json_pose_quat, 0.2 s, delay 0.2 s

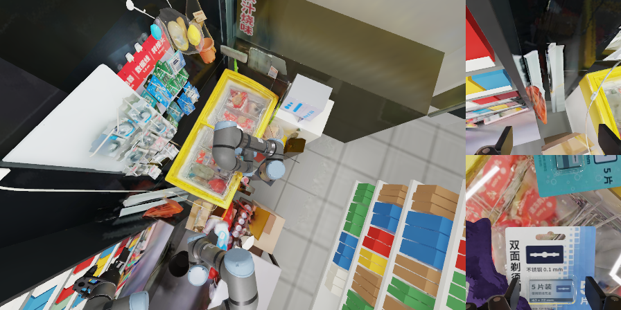R 349 -336 21, 20 4 -98, -78 62 -13, 70. L 375 442 594, 46 -3 -89, -1 -100 3, 87. Camera 172 -158 1378, 11 -13 -99, -79 -62 0
{"right": {"position": [0.349, -0.336, 0.021], "rotation": [0.099, -0.438, 0.893, -0.025], "gripper": 0.070}, "left": {"position": [0.375, 0.442, 0.594], "rotation": [0.014, 0.971, 0.000, 0.238], "gripper": 0.087}}

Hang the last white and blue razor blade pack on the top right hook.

{"right": {"position": [0.351, -0.335, 0.011], "rotation": [0.101, -0.438, 0.893, -0.025]}}
